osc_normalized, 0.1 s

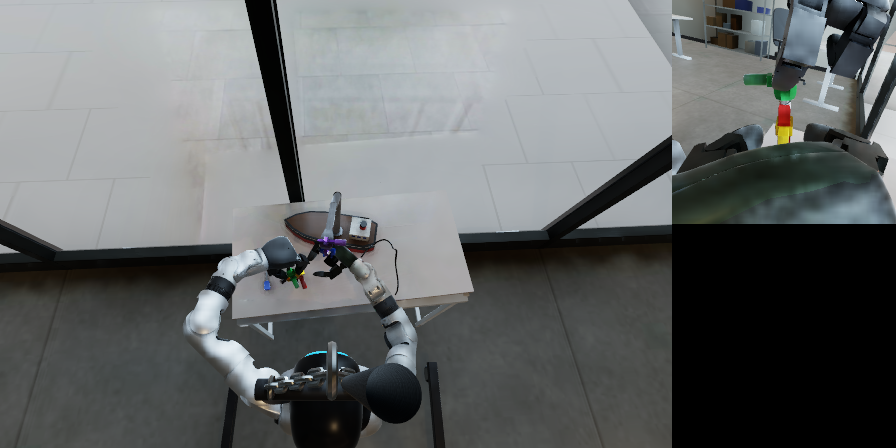R 326 40 170, -37 92 -11, 91 38 15, 33, tips -29 64 133, -27 102 131, -57 44 58. L 296 99 198, -34 -21 -92, 32 -94 10, 24, tips 23 62 121, 23 89 125, 50 34 46. Camera 26 -8 1100, 42 -2 -91, -2 -100 1

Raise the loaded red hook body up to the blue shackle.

[-0.005, 0.017, -0.005, -0.001, -0.002, 0.011, 0.38, 0.000, 0.000, 0.000, 0.000, 0.000, 0.000, 0.000, 0.000, 0.000, 0.001, 0.000, 0.002, 0.000, 0.000, 0.000, 1.00, 0.000, 0.000, 0.000, 0.000, 0.000, 0.000, 0.000, 0.000, 0.000]
